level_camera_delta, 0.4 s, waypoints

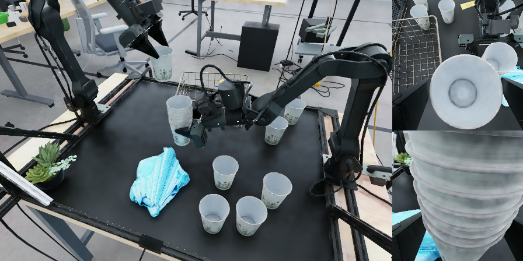R -43 451 536, -92 33 20, 21 -1 98, 72. L -105 261 645, 61 78 -15, -24 0 -97, 75. Camera 593, 0 67 74, 100 0 0

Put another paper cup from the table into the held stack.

R500500500500500500498 L553494406500522500497
